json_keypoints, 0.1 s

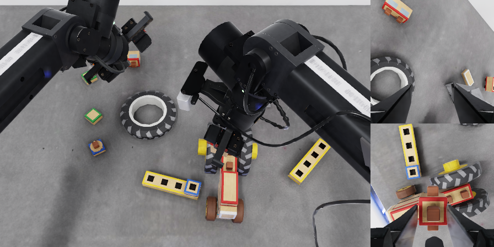R 272 -65 206, 6 16 -98, 92 -40 -1, 31. L 463 105 208, 56 -29 -78, 39 -74 55, 44. Camera -3 2 716, 51 0 -86, 1 -100 1
{"right": {"points": [264.7, -84.6, 323.8, 248.7, -55.0, 205.8, 295.5, -75.1, 205.4]}, "left": {"points": [396.0, 139.6, 301.4, 475.2, 80.8, 225.9, 450.4, 128.4, 190.2]}}

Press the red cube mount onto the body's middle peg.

{"right": {"points": [270.0, -113.7, 319.2, 264.6, -84.9, 202.4, 284.3, -88.8, 202.2]}, "left": {"points": [397.0, 141.7, 301.4, 476.4, 82.7, 226.0, 451.0, 130.8, 189.9]}}
